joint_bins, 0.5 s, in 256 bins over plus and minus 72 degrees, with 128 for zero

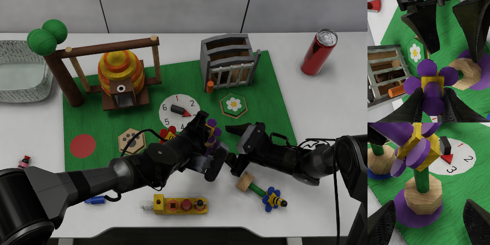R joints 8 121 -34 -57 -59 6, 329 -101 49, 43 79 -43, 88 -48 0, 66. L joints -54 107 -61 79 15 -6, 319 -49 118, 59 -40 -70, -62 33 -71, 17. Camera -1 -8 889, 41 1 -91, 2 -100 0

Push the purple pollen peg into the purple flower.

128 128 128 128 128 128 168 128 128 128 128 128 128 0
